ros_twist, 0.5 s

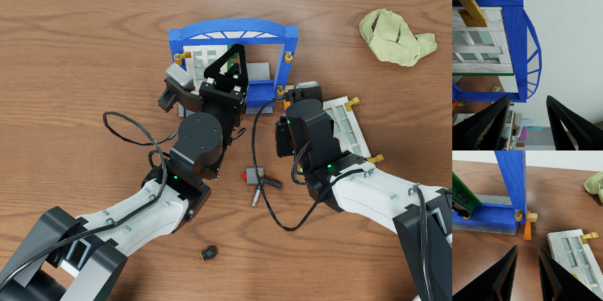R 405 -96 70, 74 9 -66, 12 -99 0, 29. L 422 19 250, 95 -30 1, -1 -1 100, 56. Camera 34 36 901, 34 0 -94, 0 -100 0

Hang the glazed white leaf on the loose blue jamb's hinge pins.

right_twist: {linear: {x: 0.011, y: -0.010, z: 0.015}, angular: {x: 0.00, y: -0.01, z: 0.00}}
right_gripper: {position: 0.070}
left_twist: {linear: {x: 0.000, y: 0.000, z: 0.000}, angular: {x: 0.00, y: 0.00, z: 0.00}}
left_gripper: {position: 0.056}
